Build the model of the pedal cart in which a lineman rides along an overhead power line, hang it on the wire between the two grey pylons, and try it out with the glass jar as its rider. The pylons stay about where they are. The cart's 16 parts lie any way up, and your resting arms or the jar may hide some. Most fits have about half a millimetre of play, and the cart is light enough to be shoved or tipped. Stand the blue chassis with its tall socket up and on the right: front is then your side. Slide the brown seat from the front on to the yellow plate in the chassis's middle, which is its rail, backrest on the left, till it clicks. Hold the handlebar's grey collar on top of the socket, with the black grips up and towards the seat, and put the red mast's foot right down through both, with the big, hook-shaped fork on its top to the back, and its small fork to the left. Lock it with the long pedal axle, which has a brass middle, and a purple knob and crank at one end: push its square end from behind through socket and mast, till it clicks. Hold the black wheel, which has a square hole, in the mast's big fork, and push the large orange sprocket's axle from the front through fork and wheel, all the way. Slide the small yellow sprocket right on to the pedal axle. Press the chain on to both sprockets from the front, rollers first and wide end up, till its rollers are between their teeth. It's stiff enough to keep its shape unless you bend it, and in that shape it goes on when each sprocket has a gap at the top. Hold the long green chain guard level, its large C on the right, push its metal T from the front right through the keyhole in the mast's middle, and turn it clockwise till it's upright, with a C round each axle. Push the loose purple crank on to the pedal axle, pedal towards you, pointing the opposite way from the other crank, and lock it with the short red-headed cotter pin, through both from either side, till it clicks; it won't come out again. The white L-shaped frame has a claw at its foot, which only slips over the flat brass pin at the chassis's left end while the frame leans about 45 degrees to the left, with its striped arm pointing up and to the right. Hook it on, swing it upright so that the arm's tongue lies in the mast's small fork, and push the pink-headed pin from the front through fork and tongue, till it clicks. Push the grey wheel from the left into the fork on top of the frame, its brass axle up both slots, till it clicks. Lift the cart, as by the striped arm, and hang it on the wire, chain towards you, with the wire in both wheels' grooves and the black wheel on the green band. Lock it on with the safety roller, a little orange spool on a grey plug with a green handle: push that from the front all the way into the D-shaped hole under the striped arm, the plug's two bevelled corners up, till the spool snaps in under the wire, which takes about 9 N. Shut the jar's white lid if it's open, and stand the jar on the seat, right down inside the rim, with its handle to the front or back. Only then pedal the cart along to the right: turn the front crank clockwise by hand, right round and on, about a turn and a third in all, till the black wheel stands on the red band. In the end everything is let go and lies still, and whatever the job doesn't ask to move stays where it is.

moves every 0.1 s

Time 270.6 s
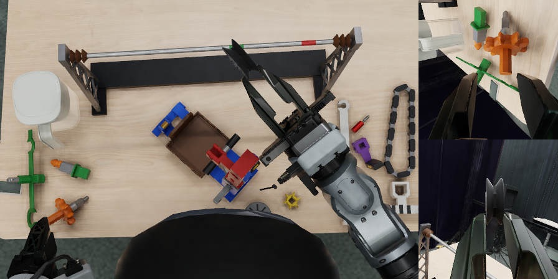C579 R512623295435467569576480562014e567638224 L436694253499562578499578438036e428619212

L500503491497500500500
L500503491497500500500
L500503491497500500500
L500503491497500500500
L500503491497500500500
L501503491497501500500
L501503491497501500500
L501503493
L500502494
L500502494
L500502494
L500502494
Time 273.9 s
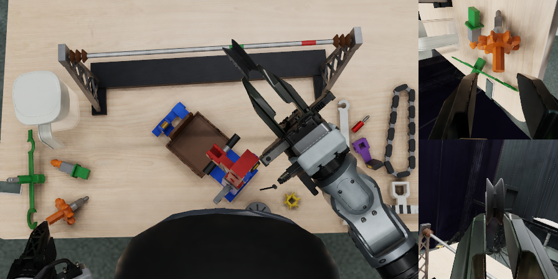C579 R512623295435467569576480562014e567638224 L436695250499565576499576435036e428619212

L500507509491493492500
L501509513491493492500
L501508515495495494500
L500508513497496496500
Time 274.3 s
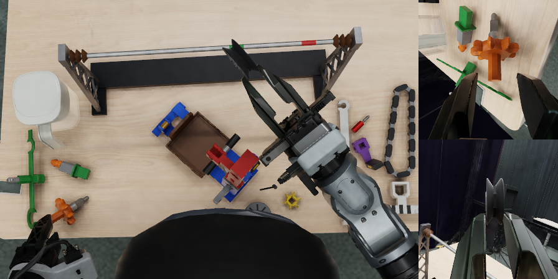C579 R512623295435467569576480562014e567638224 L436697253500572569508569428036e427618215

L499506509499497497500
L498505509
L499504509
L499505510
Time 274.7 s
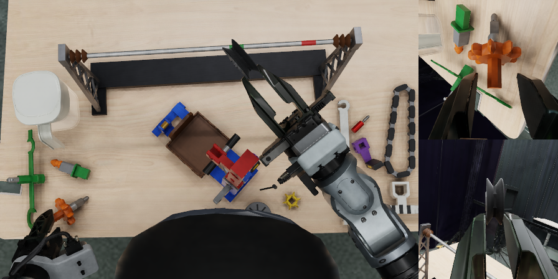C579 R512623295435467569576480562014e567638224 L436700255500574568511567427036e427620215

L499503508
L499503507
L500503507
L500502506
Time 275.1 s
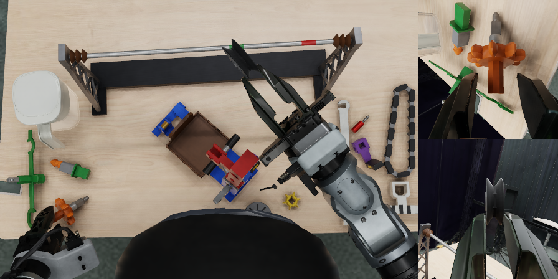C579 R512623295435467569576480562014e567638224 L436701257500573568511568427036e428622216

L500500504
L500500503500500500464
L501499504501500500464
L501499504501500500479
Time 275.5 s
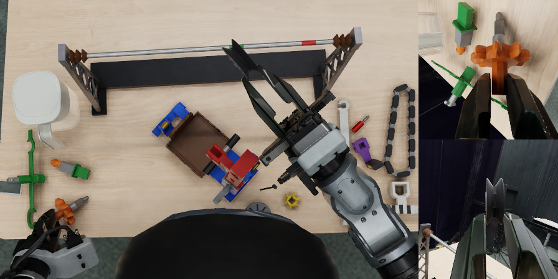C579 R512623295435467569576480562014e567638224 L435701257499573569511568428013e428622216

L501501502500500499487
L501501502500500499487
L501501502500500499487
L501500502
